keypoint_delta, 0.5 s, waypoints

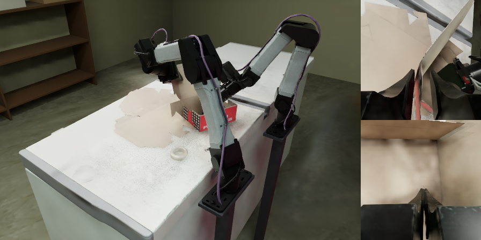R 101 627 1096, -78 62 -5, -37 -39 85, 0. L -12 481 1137, 51 39 77, 83 -46 -32, 23. Camera 651, 0 52 86, 100 0 0

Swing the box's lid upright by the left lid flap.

R503503499504505498503505498 L517526471495498505501486507
